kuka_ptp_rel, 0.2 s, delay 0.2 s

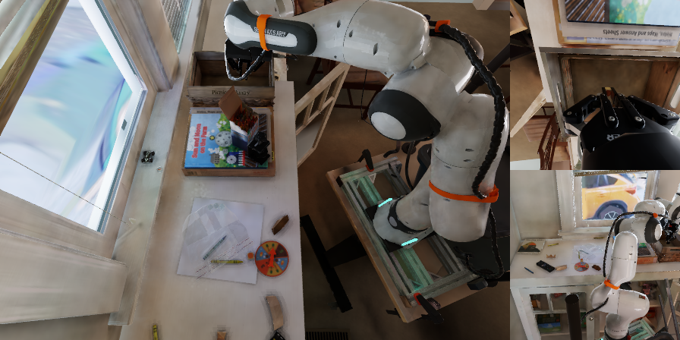R joints -38 29 -30 -81 20 111 39, 363 -617 100, 10 -4 -99, 93 -34 11, 16. Camera 555 57 744, -15 -42 -89, -94 33 0

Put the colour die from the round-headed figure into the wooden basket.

PTP_REL {A1 -0.53, A2 2.07, A3 0.57, A4 0.79, A5 0.52, A6 1.38, A7 -0.34}
GRIP(0.3)
